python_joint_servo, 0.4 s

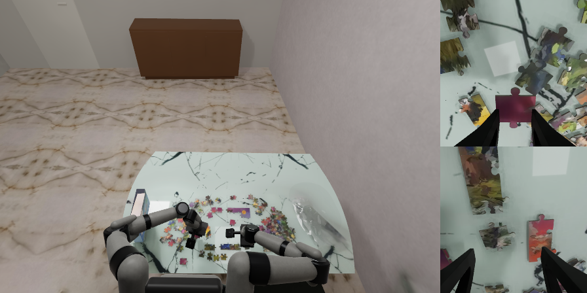R joints -39 72 -71 -126 -10 47 -47, 314 -241 51, 1 -1 -100, 100 -5 1, 58. L joints -47 31 -70 -98 -56 -43 -66, 349 14 51, 1 -1 -100, 27 96 -1, 28. Camera -105 -69 1245, 67 -2 -74, 0 -100 3
right.servo_j([-0.683, 1.264, -1.244, -2.206, -0.177, 0.813, -0.827])
right.gripper.move(0.058)
left.servo_j([-0.824, 0.544, -1.227, -1.705, -0.976, -0.758, -1.158])
left.gripper.move(0.028)

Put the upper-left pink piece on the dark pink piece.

right.servo_j([-0.701, 0.863, -1.112, -1.900, -0.198, 0.960, -0.978])
right.gripper.move(0.059)
left.servo_j([-0.775, 0.945, -1.429, -2.158, -1.052, -0.361, -1.158])
left.gripper.move(0.022)
